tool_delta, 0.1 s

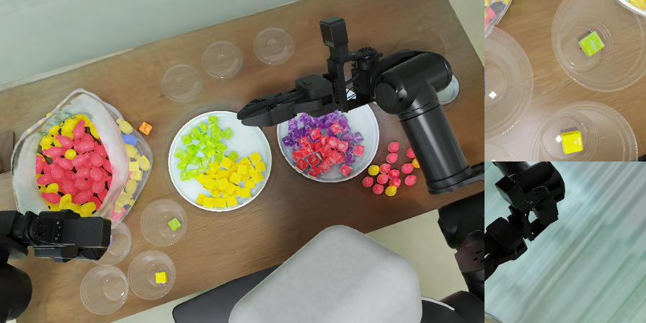R 6 853 285, -93 -9 -35, -29 77 57, 27. L -278 995 75, 31 95 -1, -3 0 -100, 19. Camera 1105, 0 97 23, 100 0 0

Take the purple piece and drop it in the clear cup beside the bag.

R500500500500500500499 L501499515500500500495
